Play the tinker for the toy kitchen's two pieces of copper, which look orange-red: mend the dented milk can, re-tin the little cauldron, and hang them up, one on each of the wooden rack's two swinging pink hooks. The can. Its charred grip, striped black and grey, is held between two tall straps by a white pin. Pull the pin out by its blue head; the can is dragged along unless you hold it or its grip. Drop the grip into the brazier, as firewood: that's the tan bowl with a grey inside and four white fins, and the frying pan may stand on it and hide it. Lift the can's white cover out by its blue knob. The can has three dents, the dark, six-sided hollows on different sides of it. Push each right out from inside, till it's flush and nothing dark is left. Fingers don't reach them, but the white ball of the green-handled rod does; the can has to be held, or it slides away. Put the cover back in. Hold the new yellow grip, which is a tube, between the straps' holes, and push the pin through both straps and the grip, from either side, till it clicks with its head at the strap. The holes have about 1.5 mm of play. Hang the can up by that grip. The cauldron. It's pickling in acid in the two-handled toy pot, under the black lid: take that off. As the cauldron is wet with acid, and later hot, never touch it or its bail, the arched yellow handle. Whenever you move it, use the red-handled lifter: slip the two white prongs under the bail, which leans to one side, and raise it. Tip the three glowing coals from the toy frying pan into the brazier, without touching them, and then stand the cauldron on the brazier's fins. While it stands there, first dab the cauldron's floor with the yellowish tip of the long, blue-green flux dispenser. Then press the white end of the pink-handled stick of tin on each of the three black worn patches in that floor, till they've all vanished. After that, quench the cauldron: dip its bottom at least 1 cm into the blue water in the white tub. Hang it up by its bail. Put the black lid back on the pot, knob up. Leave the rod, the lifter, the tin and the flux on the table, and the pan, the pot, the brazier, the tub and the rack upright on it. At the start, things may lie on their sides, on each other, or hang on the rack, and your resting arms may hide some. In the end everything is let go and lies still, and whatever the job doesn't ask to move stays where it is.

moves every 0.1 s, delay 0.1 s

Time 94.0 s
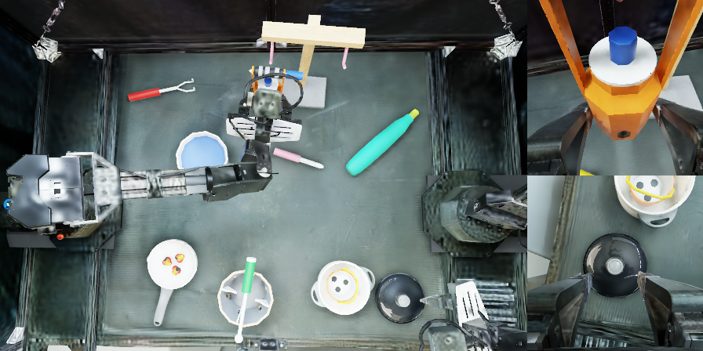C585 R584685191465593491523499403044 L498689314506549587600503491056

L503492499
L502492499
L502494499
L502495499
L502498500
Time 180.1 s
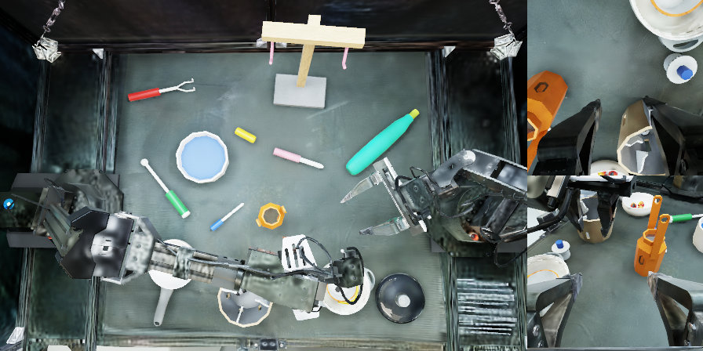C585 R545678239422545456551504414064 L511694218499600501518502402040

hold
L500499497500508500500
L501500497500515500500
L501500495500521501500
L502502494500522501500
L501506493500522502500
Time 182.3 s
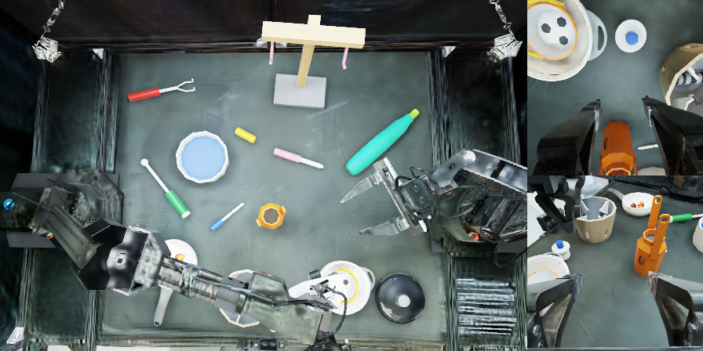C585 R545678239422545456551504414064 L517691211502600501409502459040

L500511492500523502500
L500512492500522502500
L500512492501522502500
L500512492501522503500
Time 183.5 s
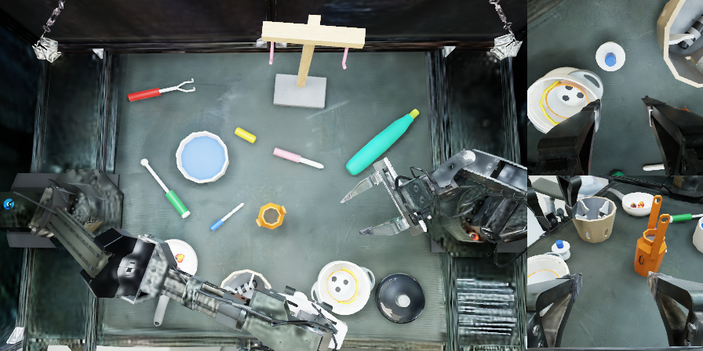C585 R545678239422545456551504414064 L521691202503600500409503542040

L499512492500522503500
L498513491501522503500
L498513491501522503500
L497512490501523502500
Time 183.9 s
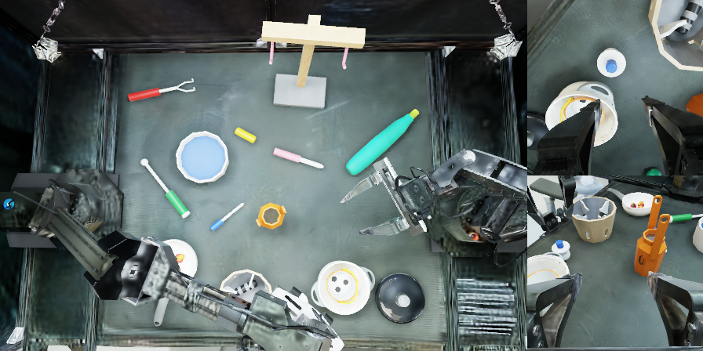C585 R545678239422545456551504414064 L521691199503600500424503565040

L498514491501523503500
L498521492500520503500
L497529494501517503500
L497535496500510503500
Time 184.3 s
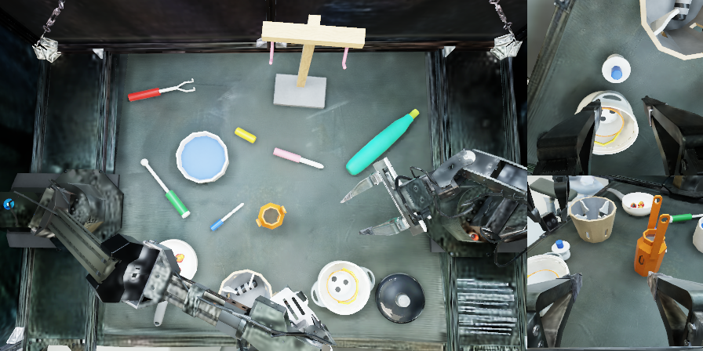C585 R545678239422545456551504414064 L521693196503600499444502583040

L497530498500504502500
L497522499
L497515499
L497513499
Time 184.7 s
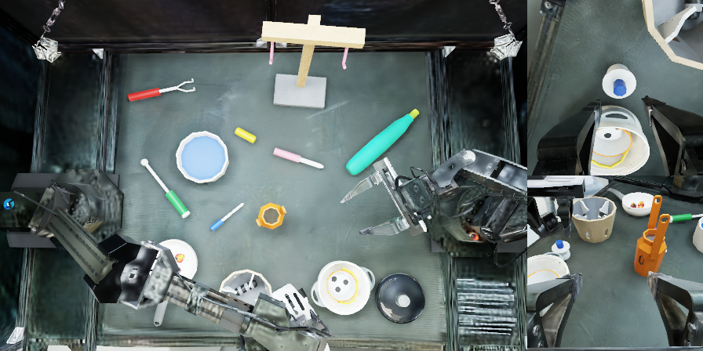C585 R545678239422545456551504414064 L521702195502600499449502586040

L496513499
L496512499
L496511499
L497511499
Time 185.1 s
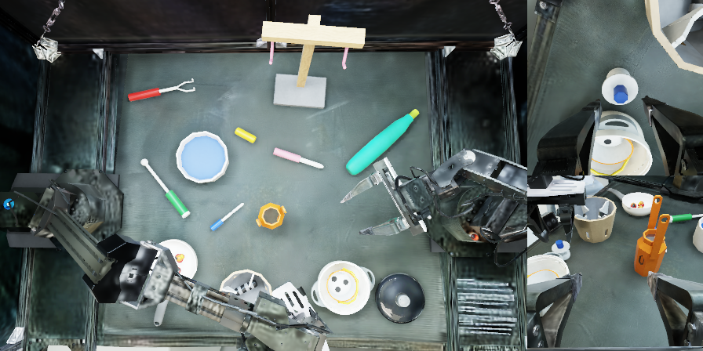C585 R545678239422545456551504414064 L521705195502600499449502586040

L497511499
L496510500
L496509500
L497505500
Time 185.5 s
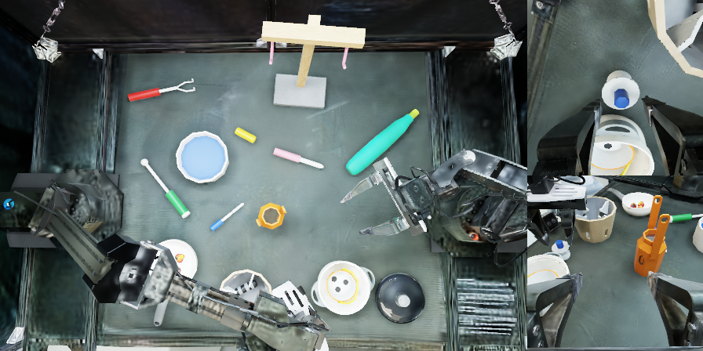C585 R545678239422545456551504414064 L521707195502600499449502586040

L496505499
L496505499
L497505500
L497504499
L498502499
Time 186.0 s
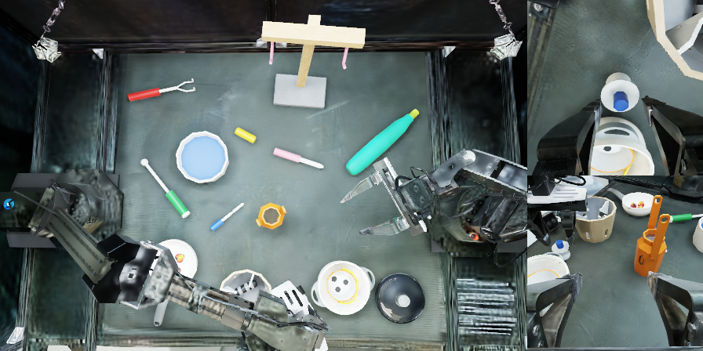C585 R545678239422545456551504414064 L521708195502600499449502586040

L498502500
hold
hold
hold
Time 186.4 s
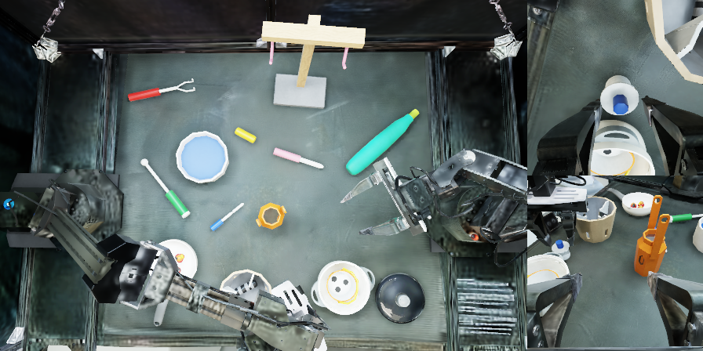C585 R545678239422545456551504414064 L520709195501600499449501586040

hold
L501486500
L500473501
L500462502500496500500
L499459503500492500500
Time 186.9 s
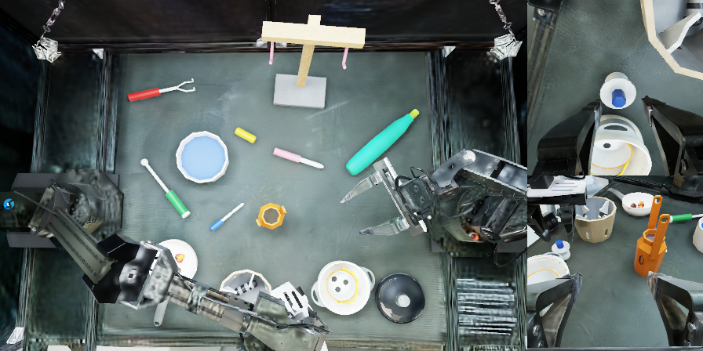C585 R545678239422545456551504414064 L520704195500600499449501586040

L497468508500485499500
L495482511500480500500
L493489514500477500500
L492492516499477499500
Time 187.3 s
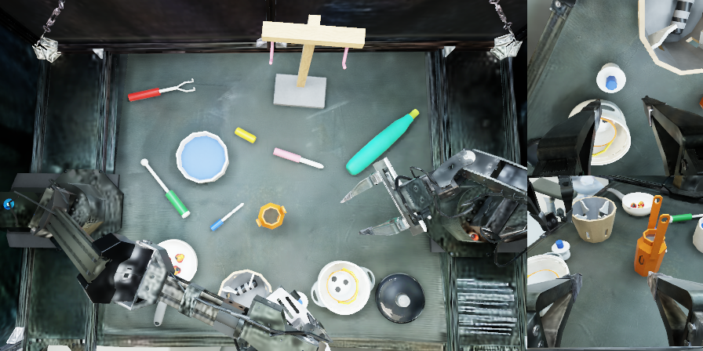C585 R545678239422545456551504414064 L518694197500600500435500576040

L491495518499476499500
L490496519500476499500
L488498519500476500500
L486499519500476500500
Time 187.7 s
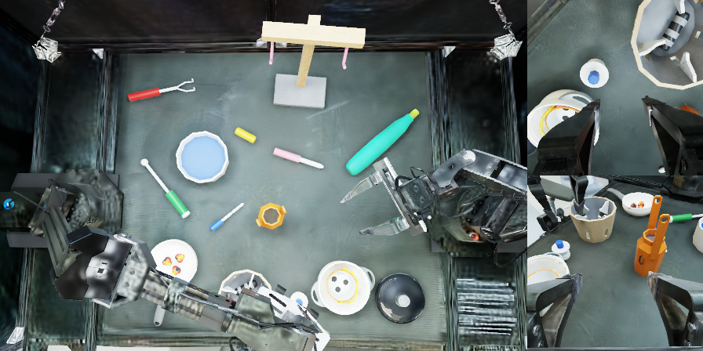C585 R545678239422545456551504414064 L513692202500600500416500554040

L485500520500476500500
L484500520500476499500
L482502520500476499500
L481502520500476500500
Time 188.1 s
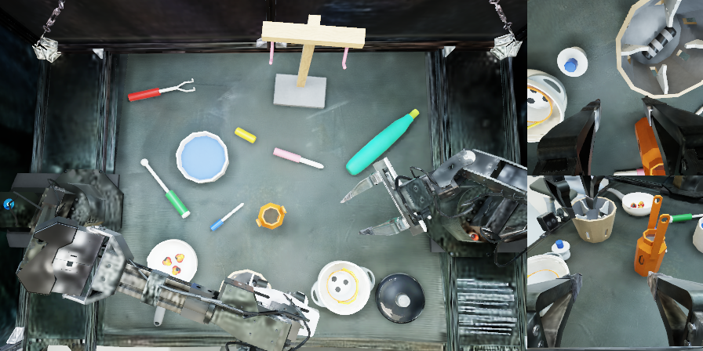C585 R545678239422545456551504414064 L506692207500600500404500528040

L479503520500476500500
L478505521500476500500
L476507521500476500500
L476507520500476500500
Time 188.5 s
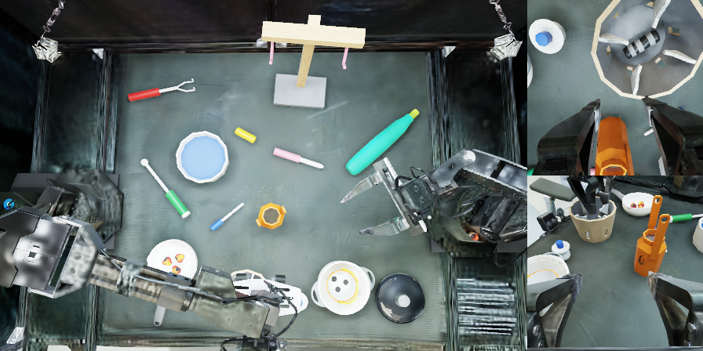C585 R545678239422545456551504414064 L497692213500600500400500499040

L474508520500476500500
L473509521500476500500
L474510519500478500500
L476510517500481500500
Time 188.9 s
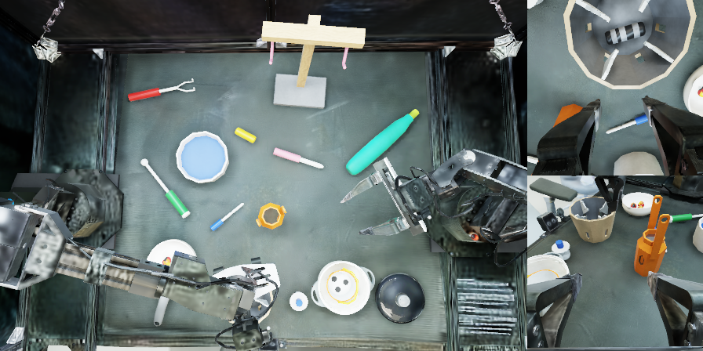C585 R545678239422545456551504414064 L486694219501600500404501471040

L480510515501484501500
L485509513501487501500
L488509511501489501500
L491509510500491501500
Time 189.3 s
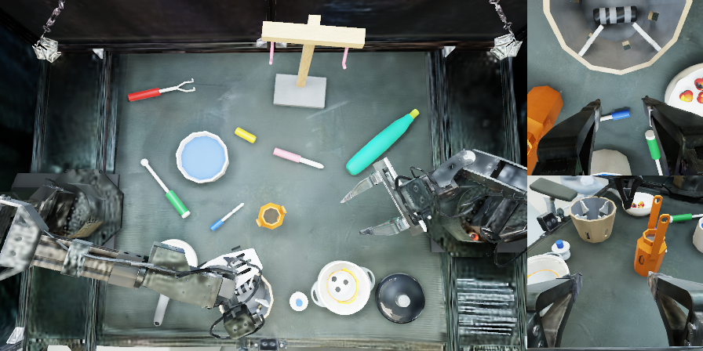C585 R545678239422545456551504414064 L478695222501600501411501454040

L493507509500492500500
L494508508501492501500
L494507508501493501500
L494508507501494501500
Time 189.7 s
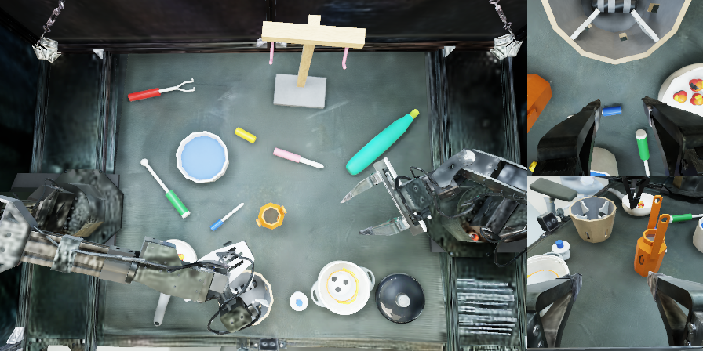C585 R545678239422545456551504414064 L475696224501600501415501447040

L495507507501494501500
L497507506501495501500
L499506506501497501500
L501506505
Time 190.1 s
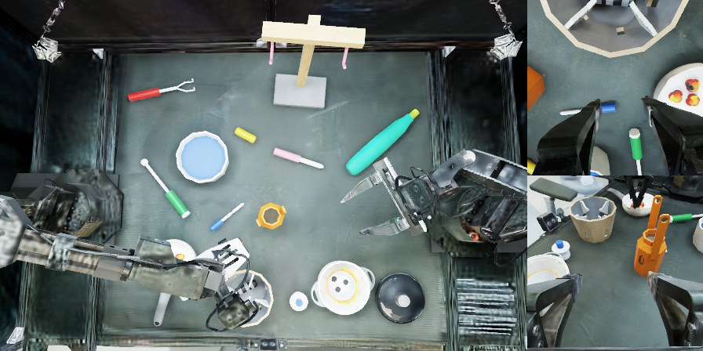C585 R545678239422545456551504414064 L473696225501600501418501443040

L501506505
L502505505
L502505504
L501505504
L500505503
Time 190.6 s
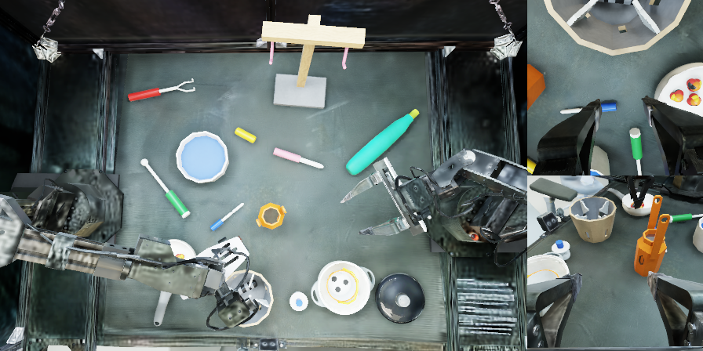C585 R545678239422545456551504414064 L473696226501600501418501443040

L500505501
L500504500
hold
hold
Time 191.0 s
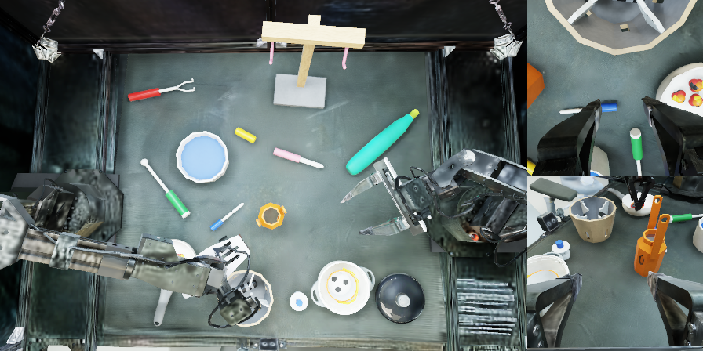C585 R545678239422545456551504414064 L473698226500600501418501442040

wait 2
L506488508499494499500
L512476514499488499500
L518461523499482498500
L519453527499479497500
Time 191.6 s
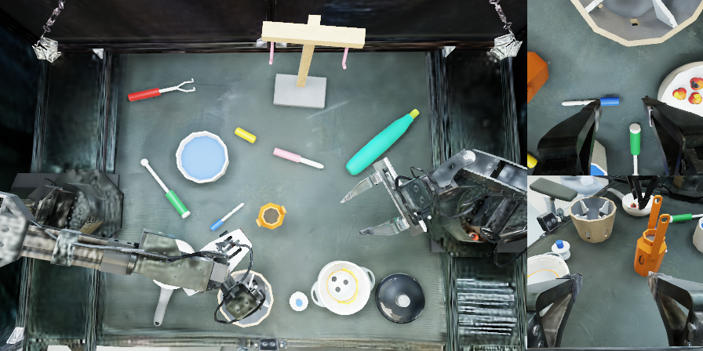C585 R545678239422545456551504414064 L475694229499600502424501435040

L517454529499478497500
L516456531499478496500
L514464531499478496500
L512471532499478496500
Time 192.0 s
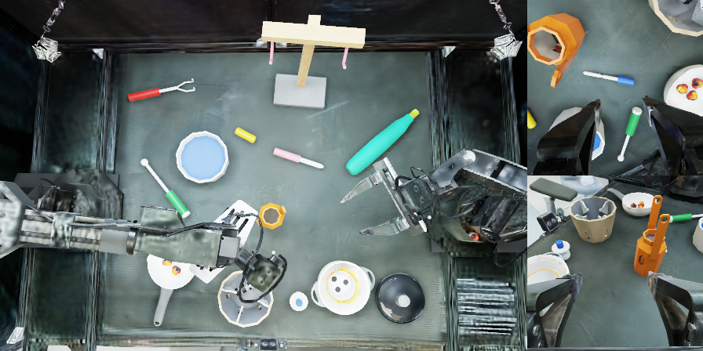C585 R545678239422545456551504414064 L479682240500600502445501416040

L512478532499479495500
L512484532499479496500
L511491533499478496500
L511497534500478496500
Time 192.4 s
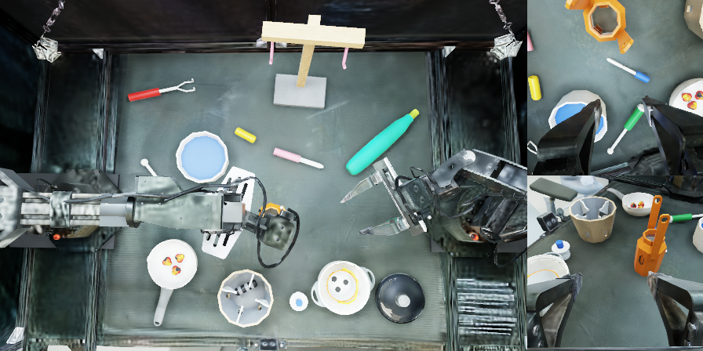C585 R545678239422545456551504414064 L482676251503600502471502404040

L512505535500479497500
L512510535499479497500
L511517534499480497500
L509520533500481497500
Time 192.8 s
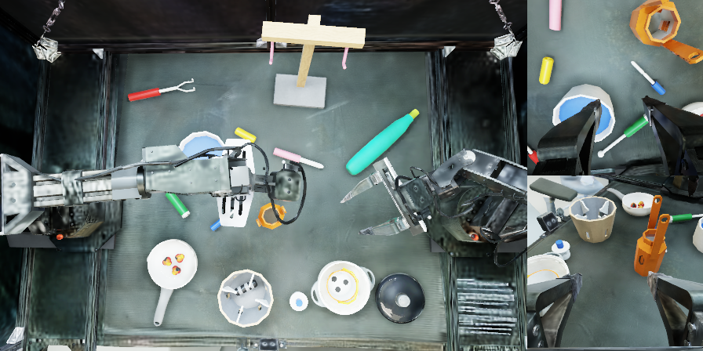C585 R545678239422545456551504414064 L485679263504600502498502400040

L506519524500486498500
L503522521500488498500
L502526522500488498500
L501527522500487498500
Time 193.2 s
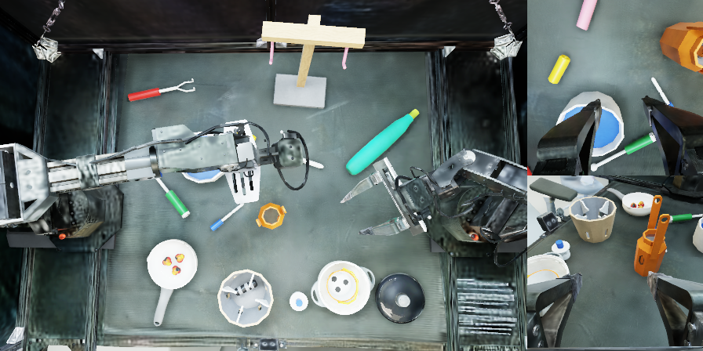C585 R545678239422545456551504414064 L486687272507600503518502402040

L500520517500490499500
L499517513500493499500
L499515511500494499500
L499513510500495499500
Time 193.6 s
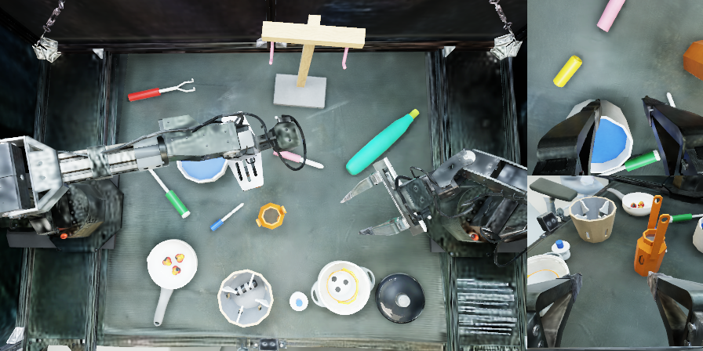C585 R545678239422545456551504414064 L486695278507600504530501405040

L498511509500495500500
L499508507500496500500
L499507506500497499500
L499506506500497499500
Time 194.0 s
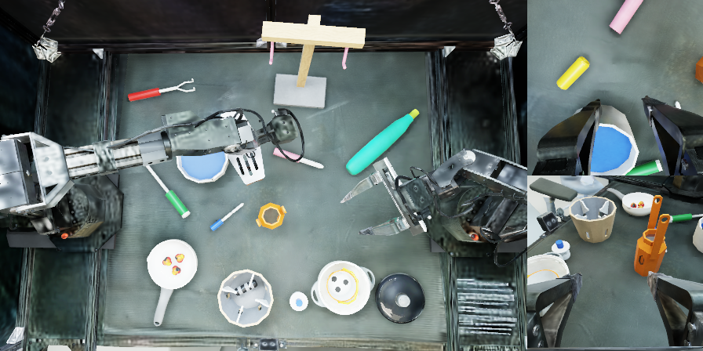C585 R545678239422545456551504414064 L486699280507600504536501407040

L499506506
L499506505500497500500
L499505503
L500502502
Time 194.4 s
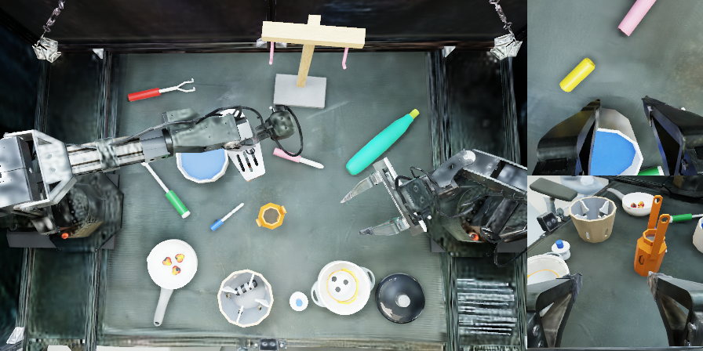C585 R545678239422545456551504414064 L485702282508600504539501408040

hold
hold
hold
L500498501
L500498501
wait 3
L495492490501506502500
L490485481502513504500
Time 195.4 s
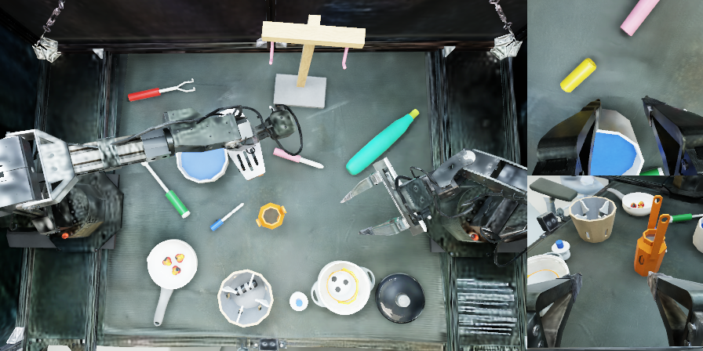C585 R545678239422545456551504414064 L485702282507600504540501408040

L485478471502519505500
L484475466502521505500
L481474467502521506500
L479476468503521507500
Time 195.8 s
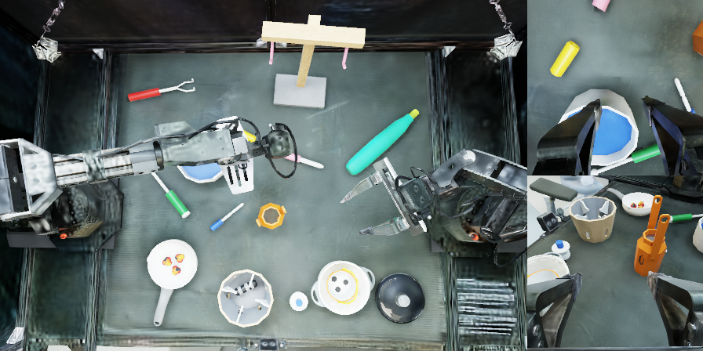C585 R545678239422545456551504414064 L480696275501600505520505402040

L477479471503522507500
L477483471503522507500
R493501503499500501500 L476488474502521507500
R486502504 L476493475502521507500
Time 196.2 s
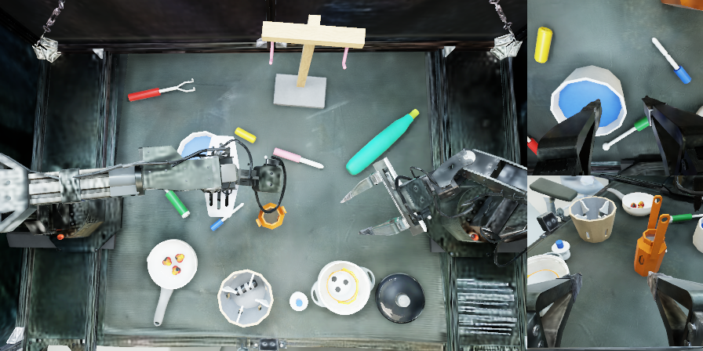C585 R545678239422545456551504414064 L472689266495599509494508401040

R477504507499499501500 L475499476502521507500
R470506508499499502500 L475503477502521507500
R466511508 L476508479502522507500
R466514509 L476512480502522507500
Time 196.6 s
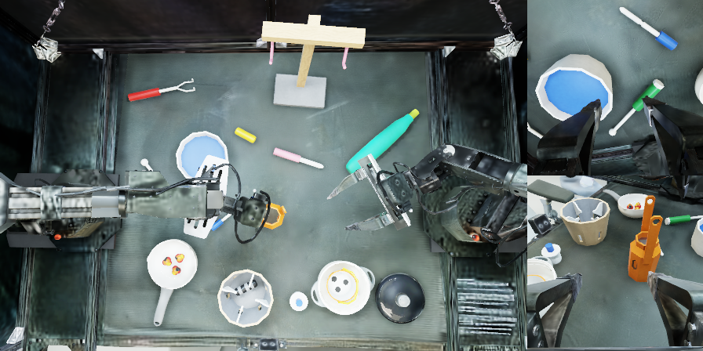C585 R538681242422544455551503414064 L465688259489599513469509405040

R466517508 L476516482502521507500
R468519507 L476519483502521507500
R478511505 L483513489501514505500
R482511503 L484512491501512505500
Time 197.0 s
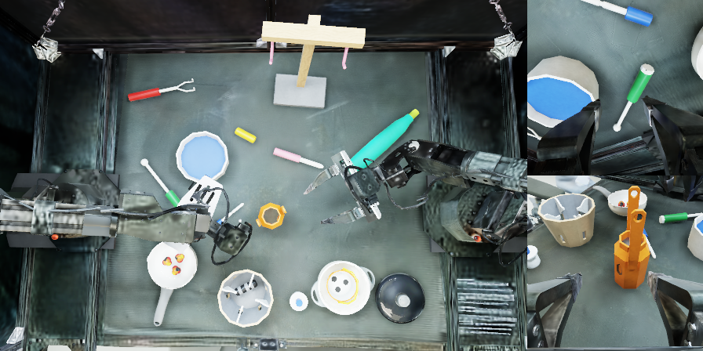C585 R527688244422544455551502414064 L457693254485597518447507416040

R482511503 L484512493501513505500
R483512502501501500500 L484513491501513505500
R488507501 L488509492500510503500
R490504500 L490507494500509503500
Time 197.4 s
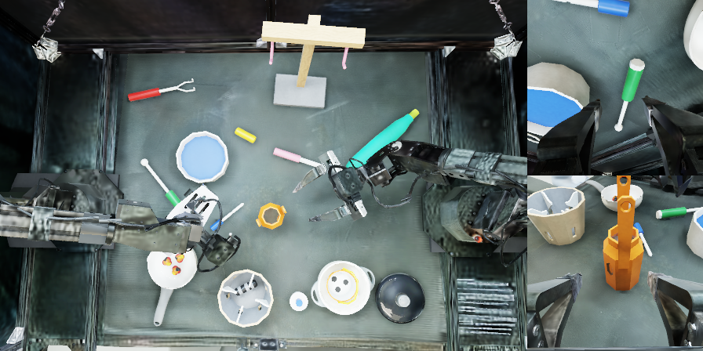C585 R522694245422544455551502414064 L453697252482596521436505424040

R492504501 L490507496501508503500
R492503500 L490507495501507503500
R493502500 L491506495500507503500
R493500499 L492506495500507502500
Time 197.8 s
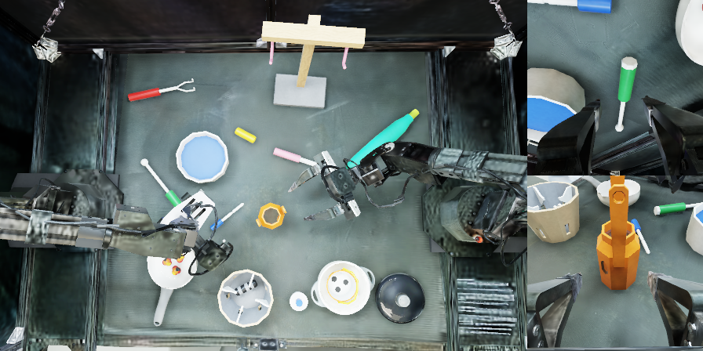C585 R519697246422545456550502413064 L450699252481596523430503429040

R494500499 L492506496500507502500
R493500499 L492505495500507502500
R495498499 L493504497501505503500
R497497498 L496502497501503502500
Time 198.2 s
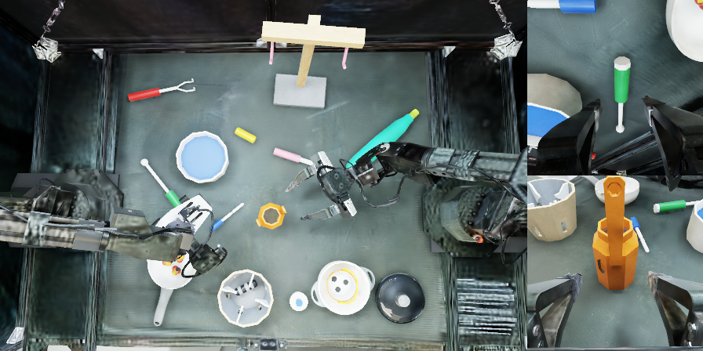C585 R518699246422545456550502413064 L448701251481595524425502433040

R497495499 L497502497
R498495499 L497502497
R498494499 L498502498
R498495499 L497502498
R498496498 L497502498
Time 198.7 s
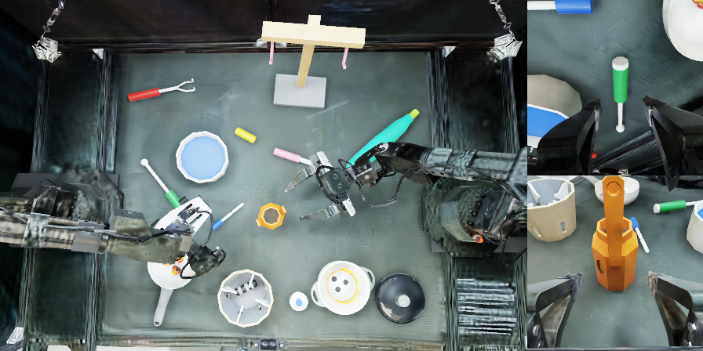C585 R518699246422545456550502413064 L448701251481595524425502434040

R499496499 L498502499
R499497499 L498502500
R499497501
R499498501
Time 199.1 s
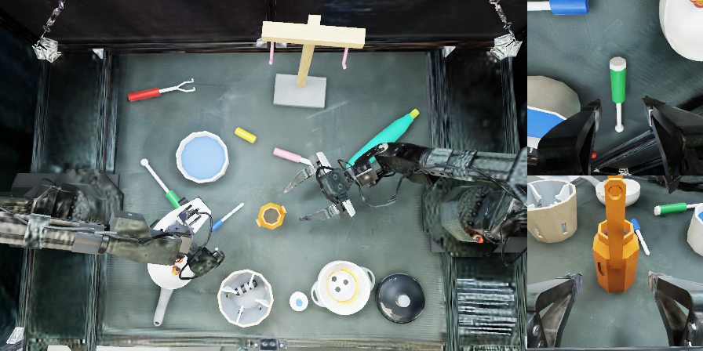C585 R517698246422544456550502414064 L447701250481595525424501435040

hold
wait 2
R492507497 L501507500
R485515492501500499500 L500515501
R481520489 L499521502
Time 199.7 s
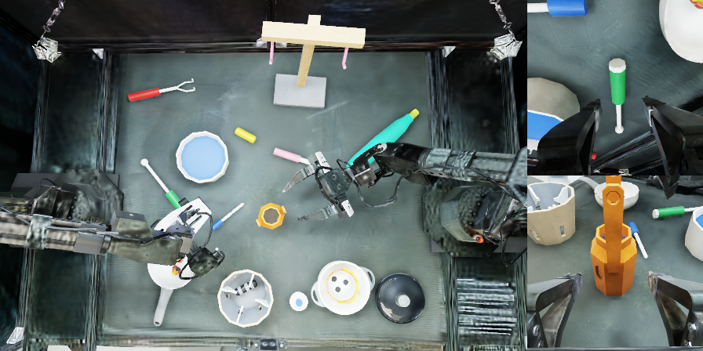C585 R515698245421544456550504414064 L447703250480595525424501435040

R482518488 L500521502
R484515491 L500519502
R491511495 L500512503
R492510496 L500509503
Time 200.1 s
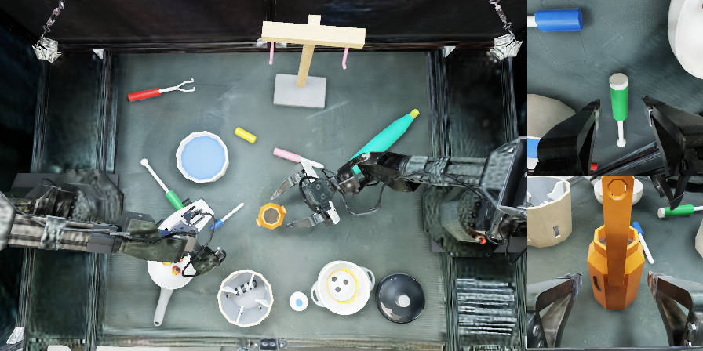C585 R509703241422544456551504414064 L447710250480595525423501436040

R492509497 L499509502
R493509496 L500509502
R494508496 L500508502
R494508496 L500507503
